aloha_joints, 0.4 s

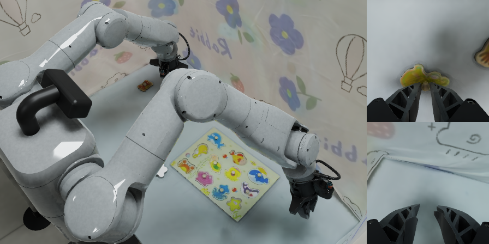R joints 27 -102 -125 -85 -99 19 -28, 476 -408 127, 9 -41 -91, -97 -24 1, 26. L joints -12 -81 94 -53 -31 -31 -22, 565 332 19, 16 13 -98, -60 80 0, 11. Camera -77 -540 1112, 39 48 -79, 77 -63 0
[-0.218, -1.405, 1.634, -0.917, -0.539, -0.549, -0.386, 0.14, 0.476, -1.784, -2.176, -1.478, -1.731, 0.331, -0.485, 0.33]

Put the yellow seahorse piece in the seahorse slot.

[-0.307, -1.421, 1.628, -1.006, -0.577, -0.530, -0.429, 0.00, 0.476, -1.784, -2.176, -1.478, -1.731, 0.331, -0.485, 0.34]
